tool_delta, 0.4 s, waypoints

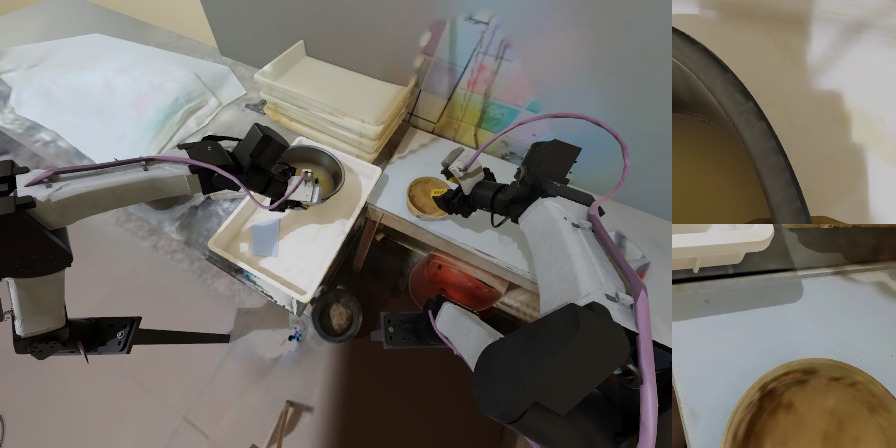R 257 431 325, -39 61 69, 67 -32 67, 44. L -67 494 323, 63 76 14, -15 30 -94, 8. Camera 609, 1 89 46, 100 -1 0

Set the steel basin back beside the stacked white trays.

R500500500500500500499 L501480532519511508492
